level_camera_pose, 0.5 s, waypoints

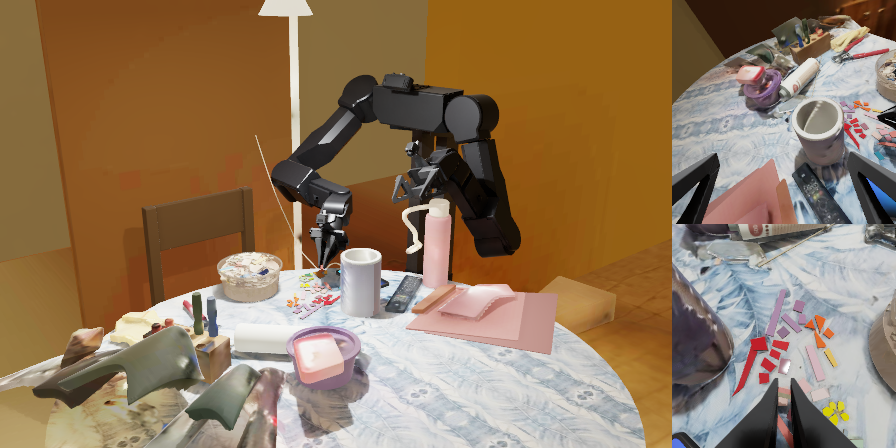R -36 727 1678, -22 67 -71, -95 2 32, 9. L 187 527 1645, -62 39 -68, -61 31 73, 99. Camera 811, 0 34 94, 100 0 0
R491682670478567429405502532009 L547632661438539432439531573099

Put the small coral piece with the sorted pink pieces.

R498692669479557421403500526003
